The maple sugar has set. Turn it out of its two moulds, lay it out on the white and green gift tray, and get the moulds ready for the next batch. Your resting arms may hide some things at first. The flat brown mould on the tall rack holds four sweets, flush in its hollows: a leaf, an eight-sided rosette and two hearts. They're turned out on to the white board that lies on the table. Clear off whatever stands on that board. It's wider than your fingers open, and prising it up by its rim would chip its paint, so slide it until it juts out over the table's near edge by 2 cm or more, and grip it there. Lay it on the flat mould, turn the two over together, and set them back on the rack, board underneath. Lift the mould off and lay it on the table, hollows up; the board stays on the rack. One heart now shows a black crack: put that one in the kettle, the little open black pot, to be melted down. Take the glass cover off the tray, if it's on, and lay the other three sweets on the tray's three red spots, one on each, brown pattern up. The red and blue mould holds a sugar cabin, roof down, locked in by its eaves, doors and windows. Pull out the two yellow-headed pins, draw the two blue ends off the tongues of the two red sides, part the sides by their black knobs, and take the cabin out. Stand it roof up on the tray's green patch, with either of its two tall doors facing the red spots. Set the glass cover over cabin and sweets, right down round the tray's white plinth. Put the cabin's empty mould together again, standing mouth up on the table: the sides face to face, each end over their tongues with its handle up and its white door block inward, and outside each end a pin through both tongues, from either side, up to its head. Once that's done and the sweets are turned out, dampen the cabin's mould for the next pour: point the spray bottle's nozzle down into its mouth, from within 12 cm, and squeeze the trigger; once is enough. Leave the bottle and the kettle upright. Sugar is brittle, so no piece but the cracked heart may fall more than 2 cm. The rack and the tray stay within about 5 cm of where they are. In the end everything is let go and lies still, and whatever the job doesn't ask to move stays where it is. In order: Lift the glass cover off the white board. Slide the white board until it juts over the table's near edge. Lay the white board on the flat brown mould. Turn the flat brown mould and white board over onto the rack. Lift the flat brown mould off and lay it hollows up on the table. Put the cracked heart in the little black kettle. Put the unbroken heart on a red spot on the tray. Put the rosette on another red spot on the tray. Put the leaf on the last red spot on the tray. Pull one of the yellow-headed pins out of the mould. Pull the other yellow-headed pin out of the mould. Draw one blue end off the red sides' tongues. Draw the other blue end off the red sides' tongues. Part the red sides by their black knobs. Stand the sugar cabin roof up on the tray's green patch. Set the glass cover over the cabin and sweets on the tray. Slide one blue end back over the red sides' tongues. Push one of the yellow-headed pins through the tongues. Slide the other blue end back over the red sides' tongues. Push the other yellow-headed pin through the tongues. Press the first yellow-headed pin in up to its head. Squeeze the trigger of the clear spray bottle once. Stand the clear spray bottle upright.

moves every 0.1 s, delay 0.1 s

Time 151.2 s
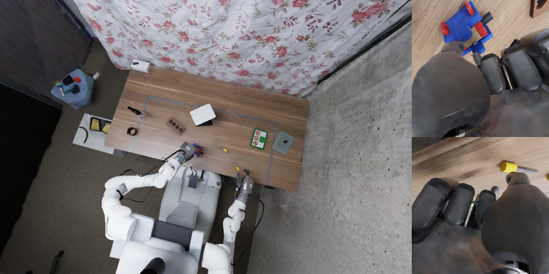C579 R560816249477580555411506455022e520756112 L480798283502600503532496595022e373759227

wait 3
L500513500
L500526500500499500500
L498533498499498501494
L498531497499499501494
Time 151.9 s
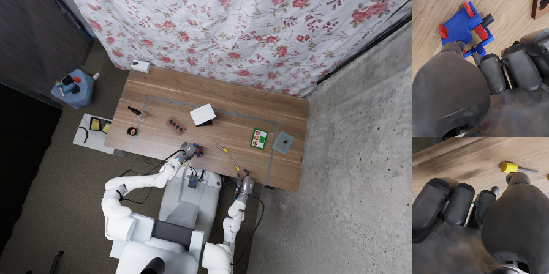C579 R560816249477580555411505455022e520756112 L480804284502600504531495595021e373760226

L500517497
L500508497
L501501498500500500485
L501501499500500500485
